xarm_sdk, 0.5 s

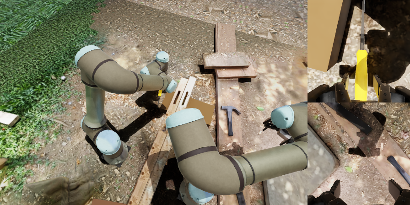R 360 -484 267, 0 0 -100, 41 91 0, 87. L 548 192 41, 0 0 -100, -28 96 0, 49. Camera -155 -88 1074, 47 23 -85, 43 -90 0
right.set_servo_cartesian([359.6, -484.1, 267.4, -179.9, -0.2, 155.8])
right.set_gripper_position(848)
left.set_servo_cartesian([548.1, 192.2, 40.8, 180.0, 0.2, -163.6])
left.set_gripper_position(476)

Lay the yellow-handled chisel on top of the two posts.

right.set_servo_cartesian([359.5, -483.8, 267.2, -179.8, -0.2, 155.9])
right.set_gripper_position(850)
left.set_servo_cartesian([550.6, 193.3, 19.9, 179.9, 0.1, -163.6])
left.set_gripper_position(470)
